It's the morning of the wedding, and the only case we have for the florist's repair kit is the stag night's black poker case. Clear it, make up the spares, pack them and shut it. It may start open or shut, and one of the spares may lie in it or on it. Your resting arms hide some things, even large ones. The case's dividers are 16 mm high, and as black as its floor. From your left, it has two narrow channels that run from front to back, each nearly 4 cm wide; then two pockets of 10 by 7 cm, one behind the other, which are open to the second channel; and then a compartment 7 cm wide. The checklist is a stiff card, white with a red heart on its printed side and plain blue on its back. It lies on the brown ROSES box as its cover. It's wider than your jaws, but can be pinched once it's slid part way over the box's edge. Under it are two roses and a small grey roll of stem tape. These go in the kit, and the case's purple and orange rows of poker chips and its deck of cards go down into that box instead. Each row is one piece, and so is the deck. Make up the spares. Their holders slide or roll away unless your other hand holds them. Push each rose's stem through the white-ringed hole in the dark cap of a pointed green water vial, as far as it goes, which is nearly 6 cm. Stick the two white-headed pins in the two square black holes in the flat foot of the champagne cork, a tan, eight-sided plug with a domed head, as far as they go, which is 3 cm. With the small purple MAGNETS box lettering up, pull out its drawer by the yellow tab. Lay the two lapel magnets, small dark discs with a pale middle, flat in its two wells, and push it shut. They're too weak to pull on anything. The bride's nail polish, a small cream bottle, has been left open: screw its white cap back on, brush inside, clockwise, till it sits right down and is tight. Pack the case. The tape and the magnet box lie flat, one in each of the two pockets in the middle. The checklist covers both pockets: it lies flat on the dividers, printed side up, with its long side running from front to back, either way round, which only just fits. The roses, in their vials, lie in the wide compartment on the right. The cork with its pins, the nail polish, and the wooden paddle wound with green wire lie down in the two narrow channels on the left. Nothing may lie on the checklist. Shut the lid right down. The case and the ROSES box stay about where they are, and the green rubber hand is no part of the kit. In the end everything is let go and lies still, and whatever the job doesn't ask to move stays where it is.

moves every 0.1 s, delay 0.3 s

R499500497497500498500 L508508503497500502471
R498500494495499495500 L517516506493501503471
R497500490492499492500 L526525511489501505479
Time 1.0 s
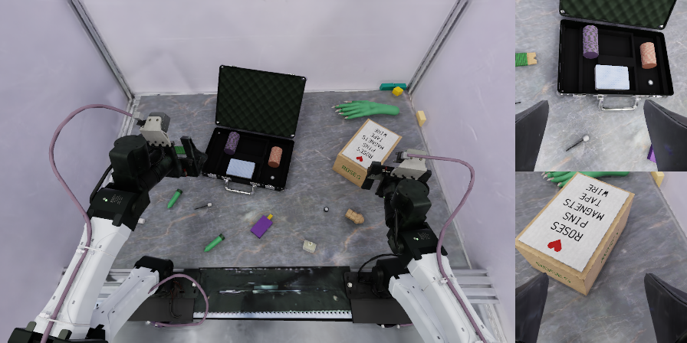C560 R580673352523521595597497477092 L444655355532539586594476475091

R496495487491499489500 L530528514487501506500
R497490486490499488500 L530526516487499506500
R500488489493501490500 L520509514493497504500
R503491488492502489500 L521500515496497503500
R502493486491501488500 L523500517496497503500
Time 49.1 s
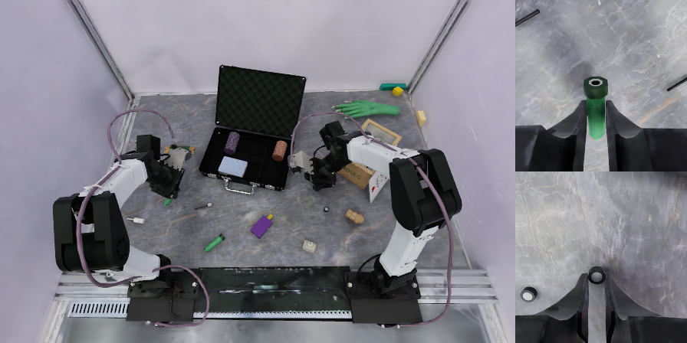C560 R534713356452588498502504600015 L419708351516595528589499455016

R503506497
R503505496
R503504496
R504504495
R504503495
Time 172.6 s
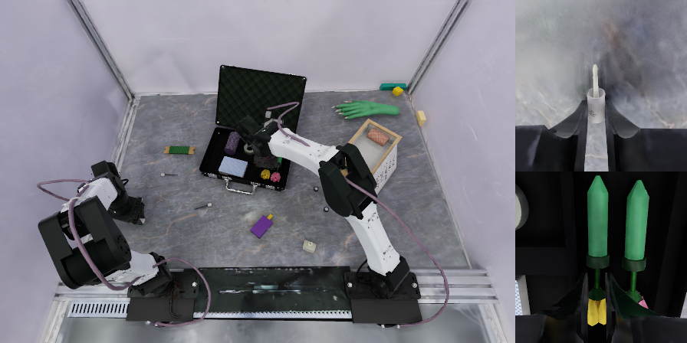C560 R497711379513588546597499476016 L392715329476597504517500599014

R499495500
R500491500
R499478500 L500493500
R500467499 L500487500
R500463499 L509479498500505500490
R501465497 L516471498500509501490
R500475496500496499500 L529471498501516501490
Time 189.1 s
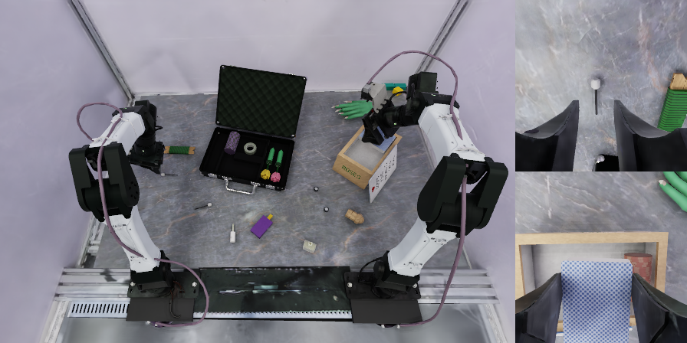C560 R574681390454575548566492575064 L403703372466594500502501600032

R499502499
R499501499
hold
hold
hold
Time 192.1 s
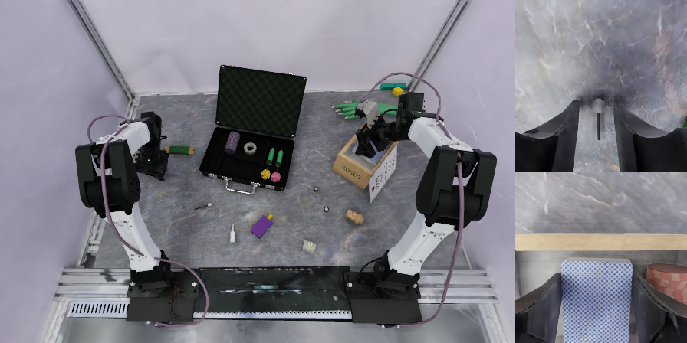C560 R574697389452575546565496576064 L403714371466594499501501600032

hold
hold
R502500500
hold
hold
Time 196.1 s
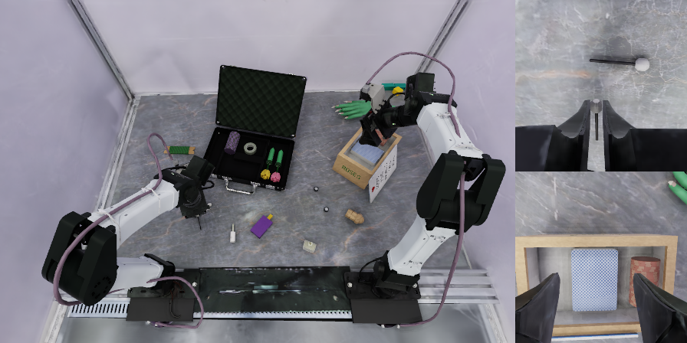C560 R573681389453575546566495575070 L442708331487595530597505525010

R500503500 L527496485501522495492
R500503500 L524499486500520495492
R500503500 L522500486500519495492
R500502500 L524500486501519495492
L522503490501516494492
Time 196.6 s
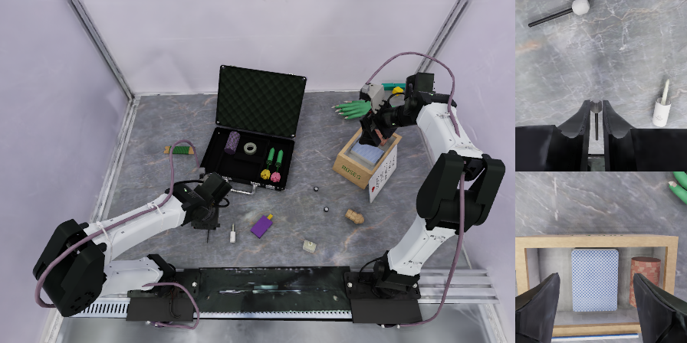C560 R573682389453575546566495575070 L451708323497595532600505495010

L517505495501511494492
L514507498501508494492
L513506498501507494492
L514506499501507494492
L513507499501507495492
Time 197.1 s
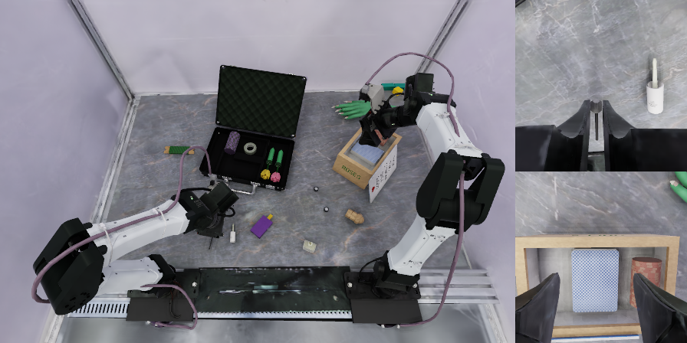C560 R573682389453575546566496575070 L454711319501595531598505482010

L513508500500506495492
L512506500500506495492
L511503500500505495492
L511500500501505495492
L511499500500505495492
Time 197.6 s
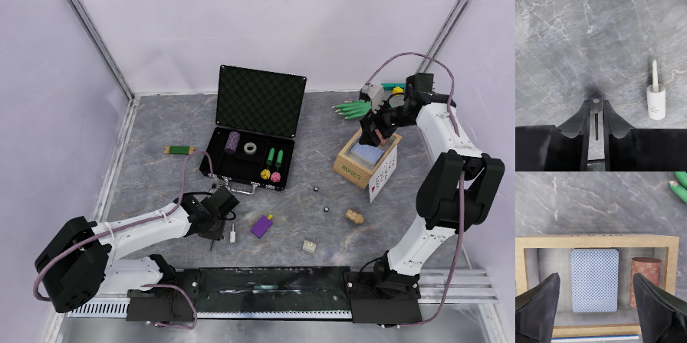C560 R573682390453575546566496575070 L455714319502595532598505480010

L510499500500505495492
L510498500500505495492
L509499500500504496492
L507498500500503497492
L504499500
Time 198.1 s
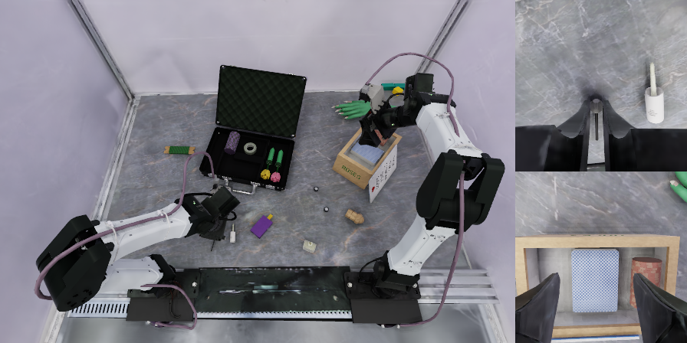C560 R573682389453575546566496575070 L456714319504595532597503478010

L502499500
hold
hold
hold
R491500501500499501520 L499499500501499500519
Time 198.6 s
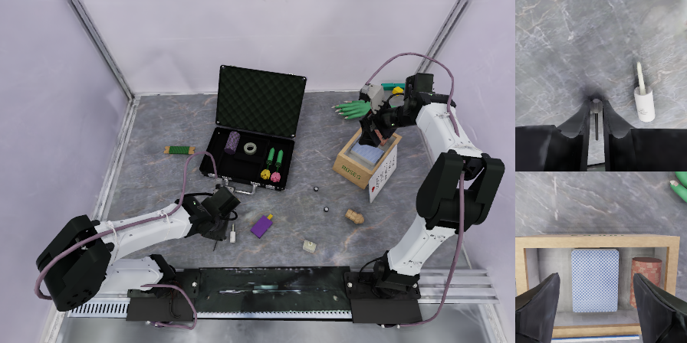C560 R573682389453575546566496575070 L458714319508595531597500475010

R481500502501498501520 L499499500501499500519
R467500504501496502515 L499496500500499500516
R458499505501496502500 L499493500
R455496507502497502500 L499490500
R456497507502497503500 L497484504500497501500
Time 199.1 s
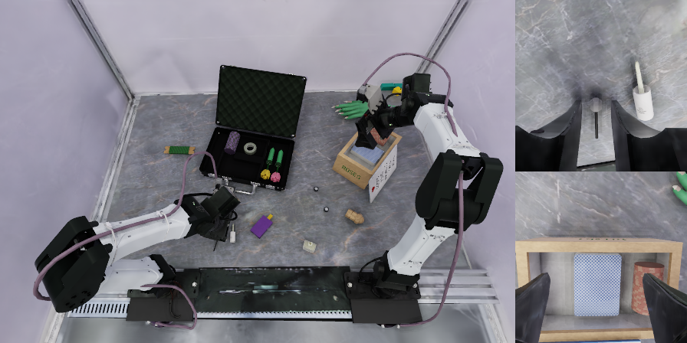C560 R568683390451575544563496578089 L458714319509594532597500475027

R457498507502498503500 L496477508500495501500
R458498508502498503500 L496471513500493501500
R470499508 L497475512500493500500
R470500508501500503500 L491479516500490501500
R468499509501500503500 L486482519499487502500
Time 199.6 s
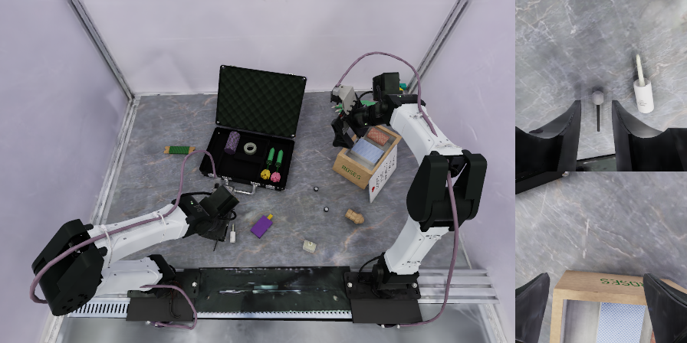C560 R550682391445573542555494583089 L458710320508594532597500476027

R460496510502499503500 L484480525499483501500
R467495509502499503500 L490483521500486501500
R466492512503499503500 L489486521499486501500
R466487516505499504500 L487487521498485502500
R459485518506498504500 L485484527499481502500
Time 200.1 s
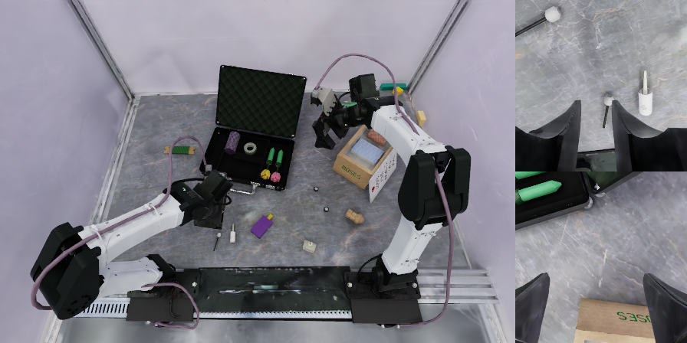C560 R535685391442572537550496586089 L454704327505594534599499490027

R466486515505499504500 L488486523500484501500
R464487514505499504500 L488487522500484501500
R465487515504499504500 L485487522499483502500
R458486517505498504500 L483485528499480502500
R465486514505498503500 L486487523500484502500
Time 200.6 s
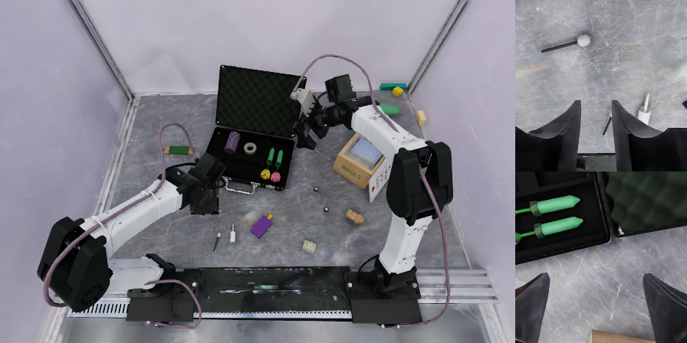C560 R522686392438571535545496589089 L451701333500594533600499504027

R464487513504498504500 L486489523500484502527
R464487513504499504500 L484491523499483502527
R457486516505498504500 L481491529499480502520
R465488513504499504500 L484492524500483502500
R464492511504498504500 L484494523500483503500
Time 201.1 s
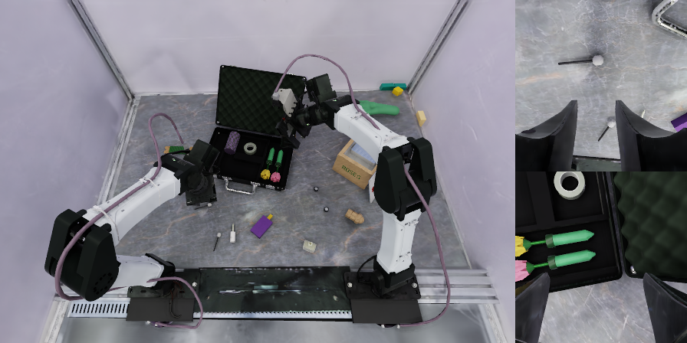C560 R508686394435569533540495591089 L447698341495595532598499520053

R465494513504499504500 L484495524500482503500
R459495516505498505500 L481495530500479503500
R466493513505499504500 L483496524500483502500
R464496511504498505500 L483495523500483502500
R464497513504498505500 L483495523500482502500
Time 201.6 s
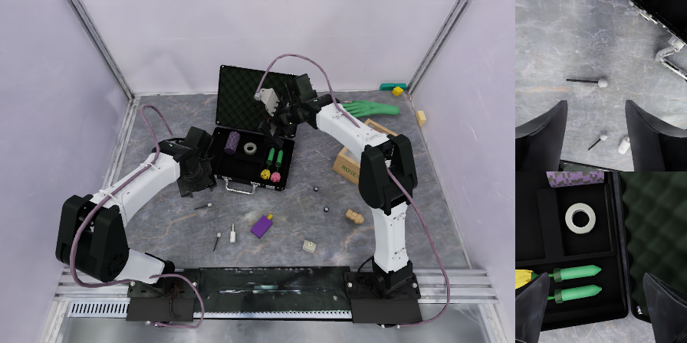C560 R494688396432567530535494594089 L443697350489595530592499538054

R457498517505497506500 L480495530500479502500
R466497513505498505500 L482497524500483503500
R465499510504497505500 L481497523499482503500
R463498510504497505500 L481496523499481503500
R456496515505497506500 L479495529500479503500
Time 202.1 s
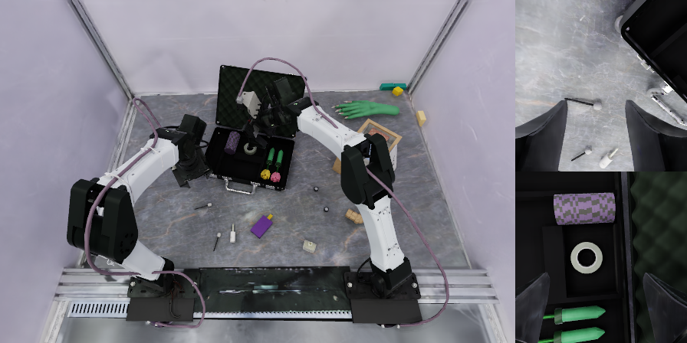C560 R480693398429565527529492595089 L438697359484595528584498554054

R458499512504496506500 L474497535500475503500
R463501507503497505500 L471499536499472503500
R477497504501498504500 L470501538499469503500
R488490504501500503500 L470503537498468503500
R495485505501501503500 L471505533498468503500
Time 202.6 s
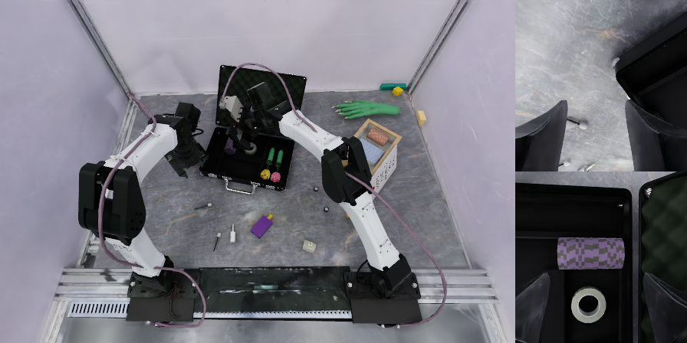C560 R466698400425562524523489597089 L434696369479595524571498570054

R498484505501501503500 L471507532497468503500
R498486504501501503500 L471508529497468503500
R498487504 L472507526497469503500
R498488504 L476506516497474503500
R499490503 L478504511496478504500
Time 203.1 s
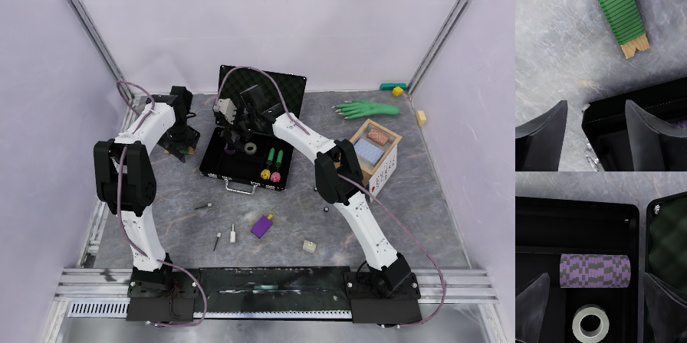C560 R463699401424561524522489597089 L426699386472595516544498590054

R500495501 L480503507496481504500
L481503509496482504500
L481504506496484504500
L481504502496486504500
L483503498496489504500
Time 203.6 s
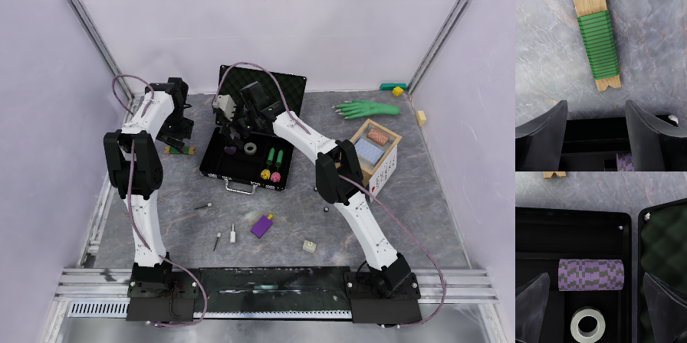C560 R463695401423559525523489597089 L422701395470595510522496597054

L484502498496490504500
L484502501496490504500
L484503503496489504500
L483505501496489504500
L484505496495491504500
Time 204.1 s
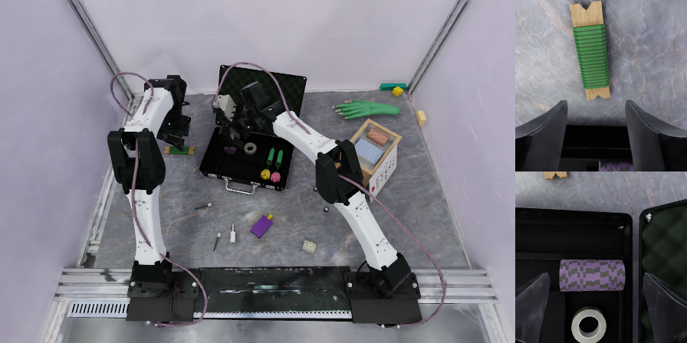C560 R462695401423559525523489597089 L421701398469595507513497599054

L485503493496493504500
L487501494496495504500
R500498501 L487500494497496504500
R500498501 L487500494497496504500
R500498501 L487501495497496504500
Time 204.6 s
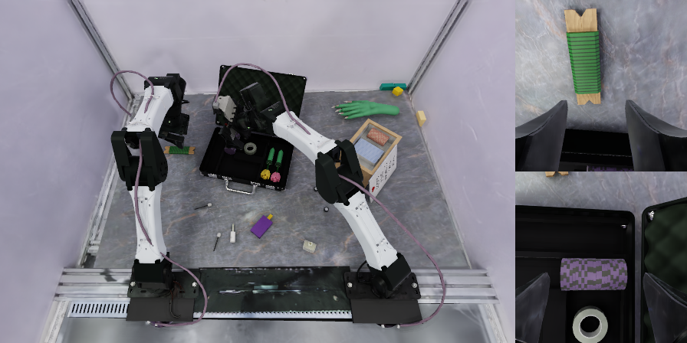C560 R463696401423560524523490597089 L420702399469595504507498600054

R500498501 L489501495497496503500
R499497501 L492501497498497502500
R499497501 L496502498
R499497501
R500497501
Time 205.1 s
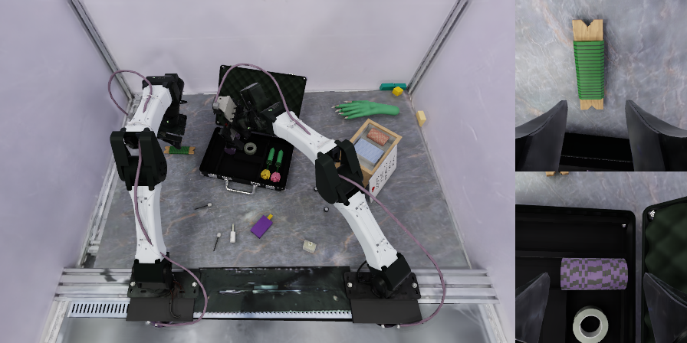C560 R463696401423560524523490597089 L417702398466594502504500600054

R500497501
R500497501 L502499501
R499497501 L502499501
R499497501
R499498501
R500497501
R500497501
R499497501
R499498500
R499498500
R500498501
R500498501
R500498501
R499498500
R499498502 L501507499
R499499505 L502515498
R500505505499500499500 L502524497
R500514502497500498500 L502529496
R502528498494500496500 L501522500
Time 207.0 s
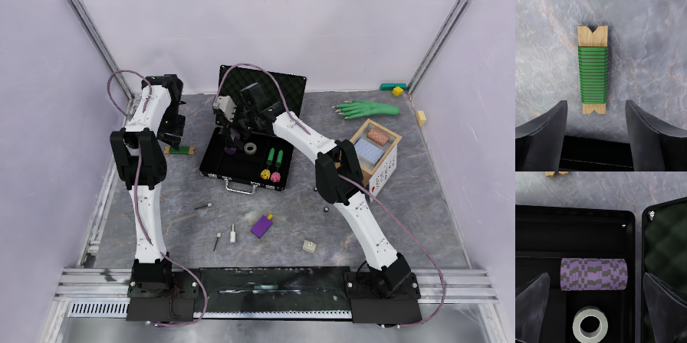C560 R462695401423559525523489597089 L416703397466594500503501600054

R504544495491500493500 L501512504504501500500
R505550494491500493500 L501506505504501500500
R504547495491500493500 L501504503503501500500
R504541494493500494500 L501503500
R504539495493500494500 L501503498
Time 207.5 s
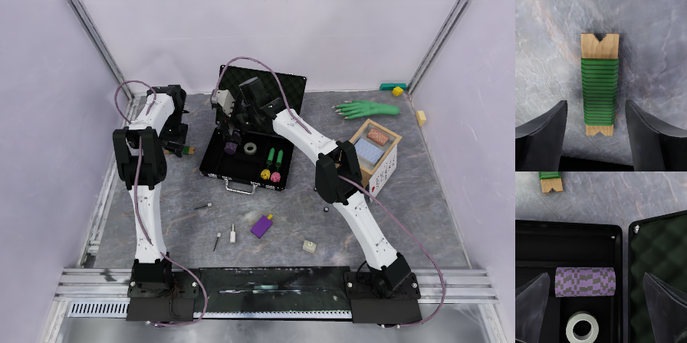C560 R461693403422557526523487597089 L416712396466594499503503600054

R505536495493500495500 L501503497
R505538496494500495500 L501500498
R505539495494500495500 L501500498
R504538495494500495500 L501499497
R504537495494500495500 L501499497
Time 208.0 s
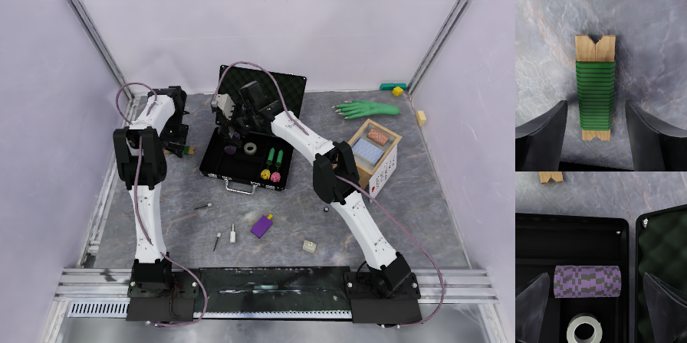C560 R461696403423558525523489597089 L416714397466594499503502600054

R504537495494500495500 L501498498
R504536495495500496500 L501497499
R505535496495500496500 L501497499
R505534495495500496500 L501497500
R504527496496500496500 L501497500
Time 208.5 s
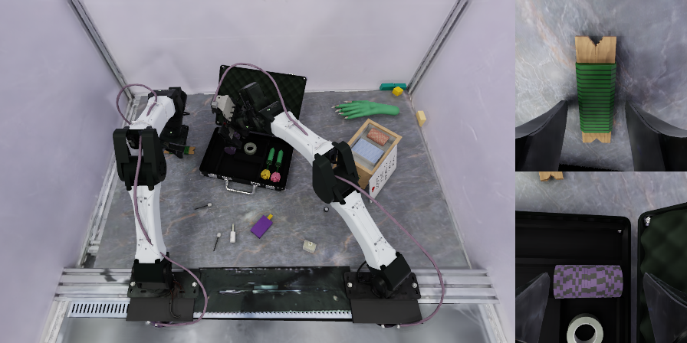C560 R461697403423559525523489597089 L416714397466594500503501600054

R502519497497500497500 L501497500
R501510499 L501497500
R501503500 L501497500
R502502499 L501497500
R502502499 L500497500
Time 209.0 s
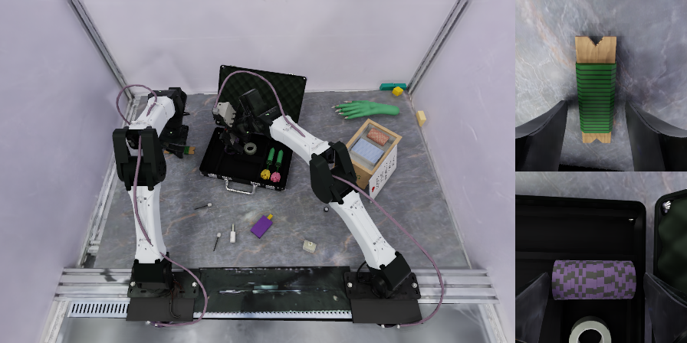C560 R462705402425562522522492597089 L416714397466594500503501600054

R501502499 L500497500
R501502499 L500497500
R501502499 L500497500
R502502500 L500497500
R502502500 L500497501
R501502499 L500498501
R501502499 L500498501
R501502499
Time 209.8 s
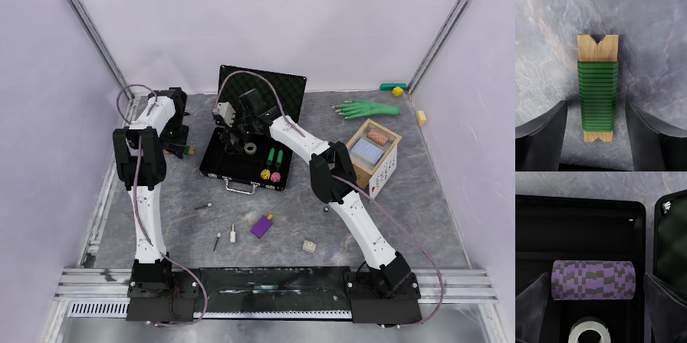C560 R462705402425562522522492597089 L416714396466594500504501600054

R501502500
R501502499
R501502499
R501502499
R501502500
R501502500
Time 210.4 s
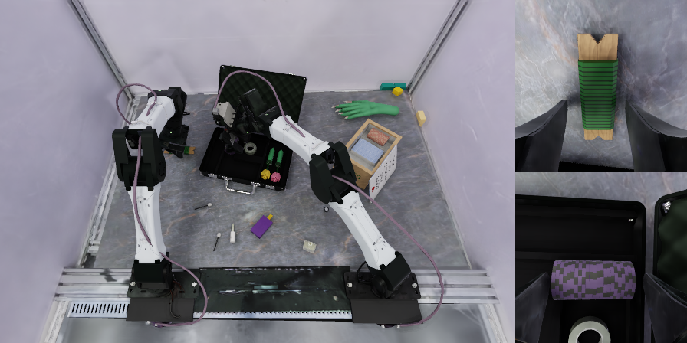C560 R462705402425562522522492597089 L416714396466594500504501600054

R501501500
R501500500
R500499500
hold
R499498498
R499499497
R499499494
R499499492
R500499492
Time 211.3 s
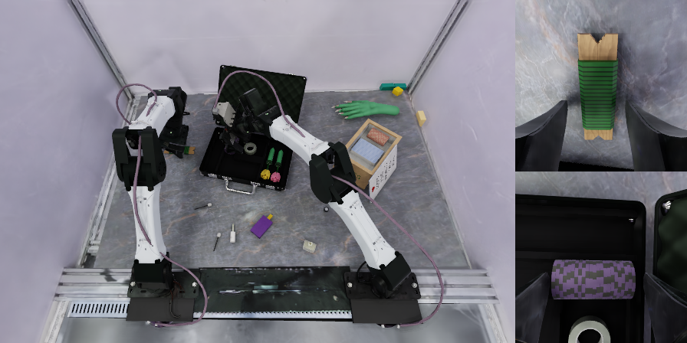C560 R462705402425563522522492597089 L416714396466594500504501600054

R500499490
R499499489
R500501489495501498500
R501503490492501497500
R502505491489502495500
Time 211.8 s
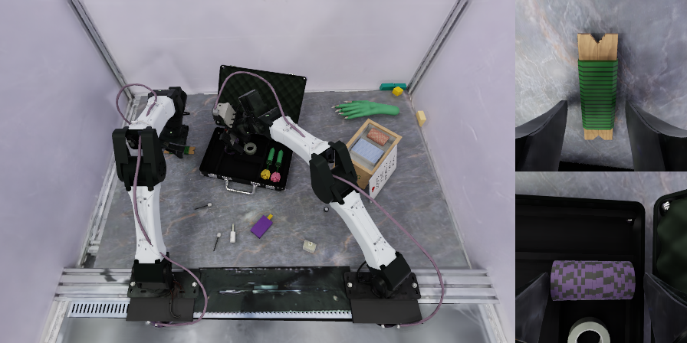C560 R462705402425561524522490597089 L416714396466594500504501600054

R501507493487502495500
R501507493489502496500
R503508491490501497500
R504508489492501497500
R504508489492501498500
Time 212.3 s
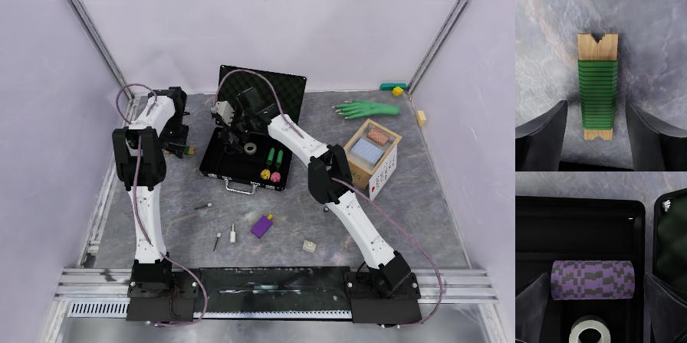C560 R461705403427565521523494597090 L416714396466594500504501600054

R504508489493501498500
R504508489493501498500
R504508489493501498500
R503508490493501498500
R503508490493501498500
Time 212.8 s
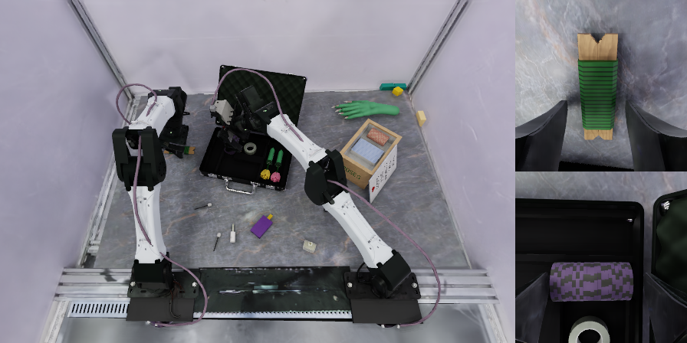C560 R461705403427566521523495597090 L416714396466594500504501600054

R503504491494501499500
R502501493495501499500
R501496496497501499500
R500490498499500500500
R499487500
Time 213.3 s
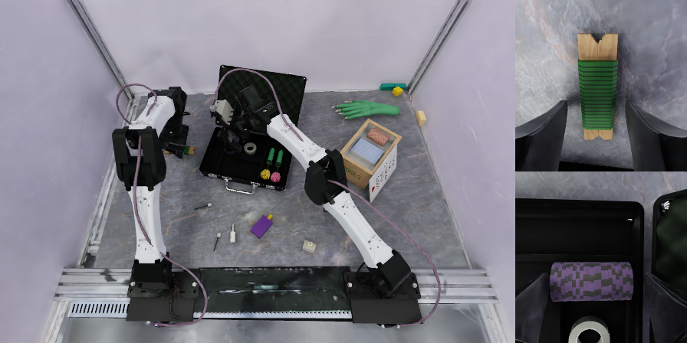C560 R461705403427566521523495597090 L416714396466594500504501600054

R498485500501499501500
R498487499502499502500
R497487499502497503500
R497487498504498505500
R497488497505497506500
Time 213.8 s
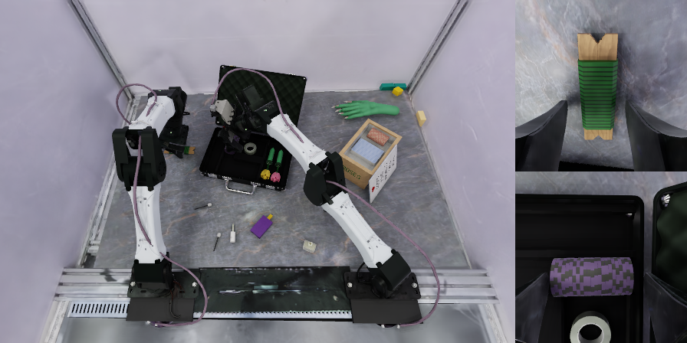C560 R463705402429568521525496597090 L416714396466594500504501600054

R498489495507497507500
R498489495507497507500
R496485498507498507500
R492486501503498506500
R491488502503498505500
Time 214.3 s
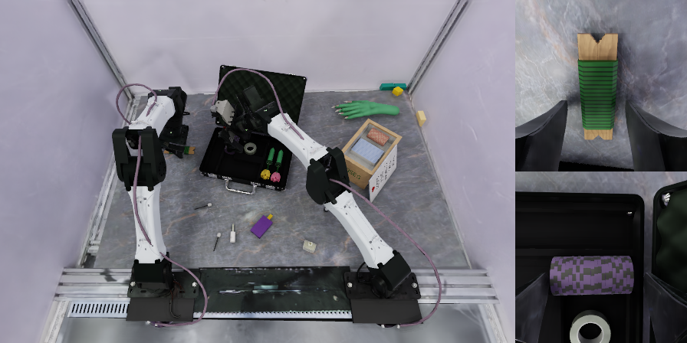C560 R464705401428566522524493597091 L416714396466594500504501600054

R491488502503498505500
R491488502503498505500
R491488502503498505500
R491488502503498505500
R492489502503498505500
R493489502503498504500
R496490504503499502500
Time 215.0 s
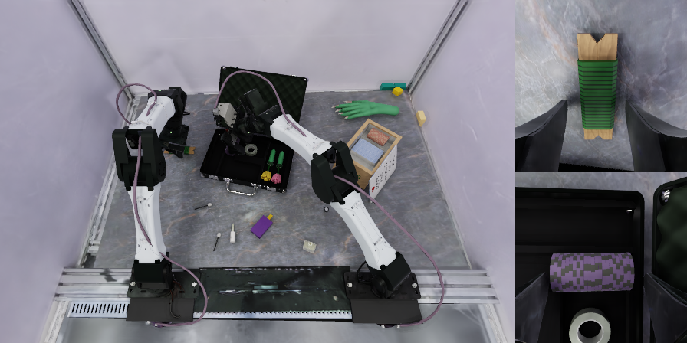C560 R464705400428565522524493597091 L416714396466594500504501600054

R498490504503500501500
R499491504503501501500
R499491504503501500500
R499492504
R500493503
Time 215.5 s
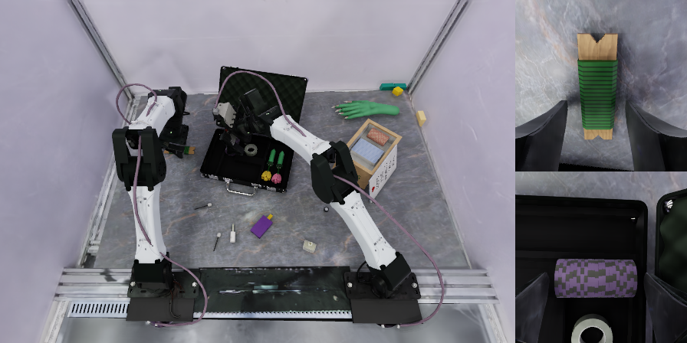C560 R463705400425563521522494597091 L416714396466594500504501600054

R500493503
R501495502
R501497501
hold
hold
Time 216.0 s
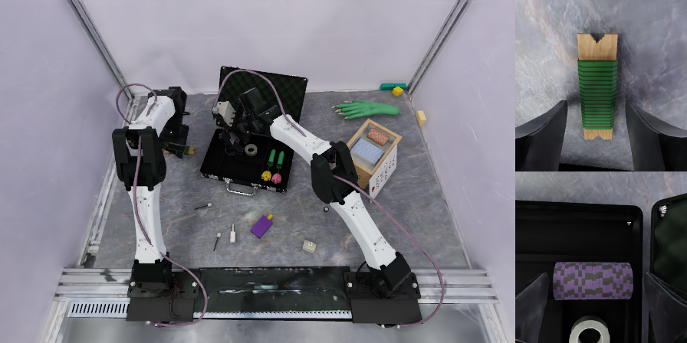C560 R462703401425562522522492597091 L416714396466594500504501600054

hold
hold
hold
hold
hold
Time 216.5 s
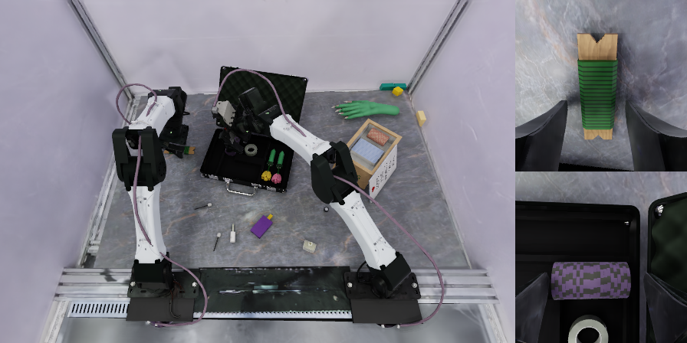C560 R462703401426563523523492597091 L416714396466594500504501600054

R499497498
R499497496
R498497494
R498497492
R499498494
R499498498
R499498501502500502500
R500500502
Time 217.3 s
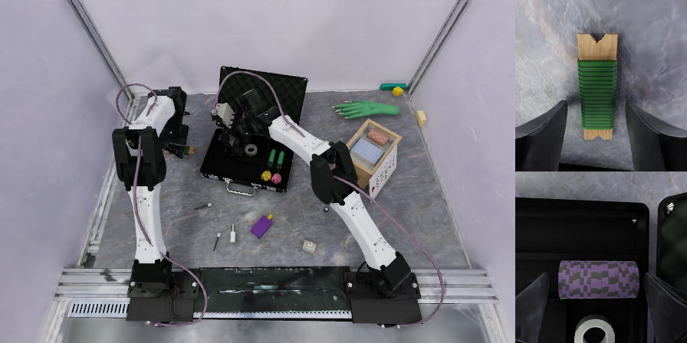C560 R462704398427565521522493597091 L416714396466594500504501600054

hold
R500498502
R500495502
R500495502
R500495502
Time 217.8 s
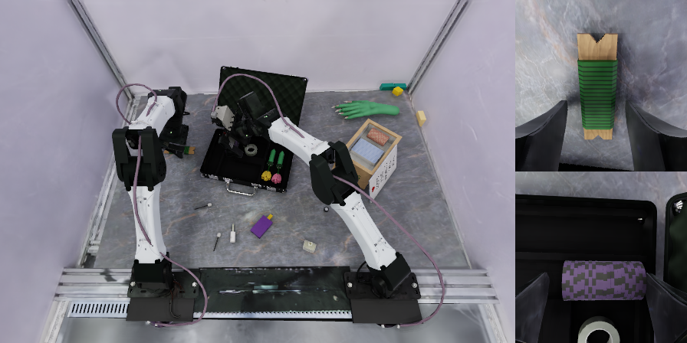C560 R462706398426564521522493597091 L416714396466594500504501600054

R500495502
R500495502
R500496501
R500496501
hold
hold
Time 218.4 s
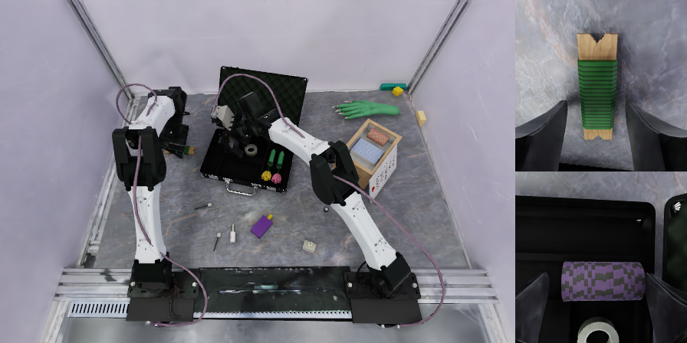C560 R462705398426563522522492597091 L416714396466594500504501600054

R501502500
R501502500
R501502500
R501502500
R501502499
R500502499
R500502499
R500502499
R500502499
R500502499
R500502499
R501502499
R500502499
R500502499
R500504499
R501506500
R501508500
R501510500
R500510499499500500489
R500508500500500500489
R499506500500500501492
